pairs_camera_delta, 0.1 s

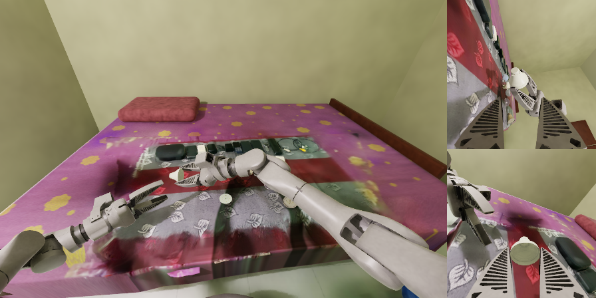R -174 110 740, -85 20 49, 12 -83 55, 59. L -230 157 670, 78 -39 49, 4 -75 -66, 78. Base. Camera 615, 0 -84 -54

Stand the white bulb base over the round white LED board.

R: position x=+7 y=+2 z=-5 rotation rx=+1.9 ry=-3.0 rz=-0.2 grip=-4 | L: position x=+1 y=-1 z=+0 rotation rx=+0.2 ry=+0.1 rz=-0.1 grip=-2 | base forward=+0 left=+0 turn_left=+0.0
